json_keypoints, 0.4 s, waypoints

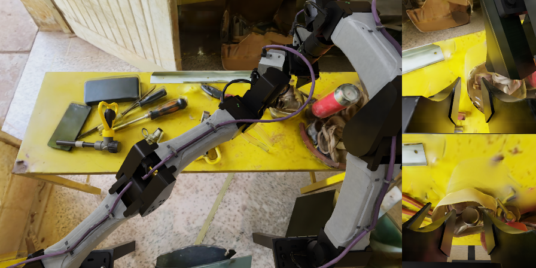R 476 -319 75, 22 0 -98, -5 -100 -1, 46. L 464 -254 62, 76 -52 -38, -46 -85 26, 34. Camera 96 -5 613, 38 -4 -92, -5 -100 3
{"right": {"points": [449.8, -318.3, 192.3, 477.8, -285.4, 75.5, 474.5, -351.6, 74.9]}, "left": {"points": [372.8, -191.3, 108.1, 451.7, -277.0, 68.8, 476.2, -231.4, 55.1]}}

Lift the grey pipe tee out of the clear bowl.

{"right": {"points": [450.0, -317.7, 188.6, 476.8, -284.8, 71.5, 473.0, -351.2, 70.9]}, "left": {"points": [372.8, -191.4, 101.2, 452.4, -276.6, 61.8, 476.8, -230.3, 48.2]}}
